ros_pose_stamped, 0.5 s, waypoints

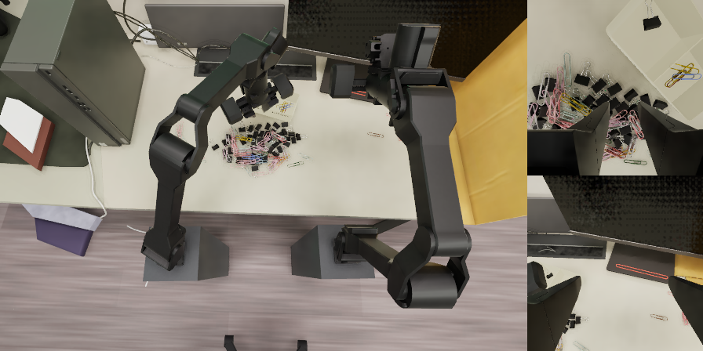R 352 -236 268, 75 -1 -66, 0 -100 0, 86. L 375 -1 82, 7 -5 -100, 45 -89 7, 27. Camera -46 -4 772, 32 -1 -95, -1 -100 1
right_pose: {position: {x: 0.3521, y: -0.2356, z: 0.2675}, orientation: {x: 0.910, y: -0.001, z: 0.415, w: 0.003}}
right_gripper: {position: 0.0860}
left_pose: {position: {x: 0.3748, y: -0.0014, z: 0.0821}, orientation: {x: 0.972, y: 0.232, z: 0.027, w: 0.030}}
left_gripper: {position: 0.0274}

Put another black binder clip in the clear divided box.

right_pose: {position: {x: 0.3521, y: -0.2357, z: 0.2678}, orientation: {x: 0.910, y: -0.001, z: 0.415, w: 0.003}}
left_pose: {position: {x: 0.2371, y: 0.0074, z: 0.0482}, orientation: {x: 0.996, y: 0.083, z: -0.010, w: -0.010}}
left_gripper: {position: 0.0322}
